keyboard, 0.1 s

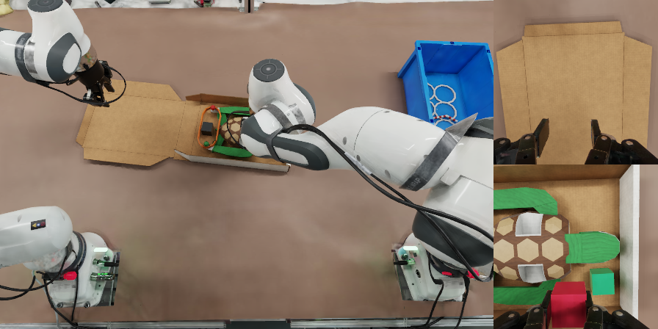R 50 928 444, 0 100 2, 99 0 -13, 35. L -434 864 556, 1 100 0, 12 0 99, 49. Camera 1036, 0 93 36, 100 0 0

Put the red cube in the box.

R> d6 w11 x35
